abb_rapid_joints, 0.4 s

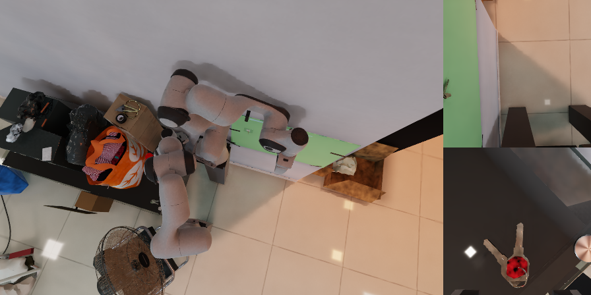R joints 114 61 5 -103 -17 163 42, -302 251 52, 0 0 -100, 70 71 0, 44. L joints 1 -39 -1 -159 0 119 45, 326 250 495, -2 1 -100, 0 -100 -1, 78. Camera 139 -104 1561, -9 28 -96, 96 28 0
T_ROB_R: MoveAbsJ [114.1,61.4,5.4,-103.1,-16.6,163.5,41.8], vmax, fine, tool0;
T_ROB_R: g_MoveTo 43.8;
T_ROB_L: MoveAbsJ [0.6,-38.7,-1.1,-158.6,0.0,119.1,45.0], vmax, fine, tool0;
T_ROB_L: g_MoveTo 78.0;

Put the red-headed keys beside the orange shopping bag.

T_ROB_R: MoveAbsJ [114.5,66.1,5.3,-97.8,-16.5,162.8,41.6], vmax, fine, tool0;
T_ROB_R: g_MoveTo 52.4;
